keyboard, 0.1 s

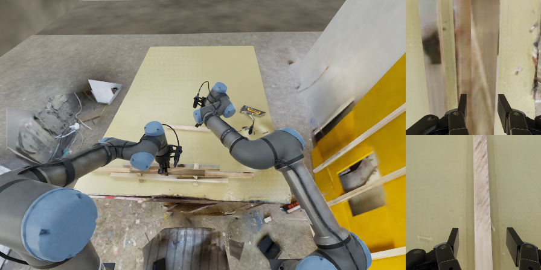R -58 915 879, -45 89 0, 13 6 99, 55. L -207 880 507, 2 100 -5, -10 -5 -99, 36. Camera 951, -2 76 65, 100 3 0

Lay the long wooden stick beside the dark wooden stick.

R> f14 x1 L> r11 x1
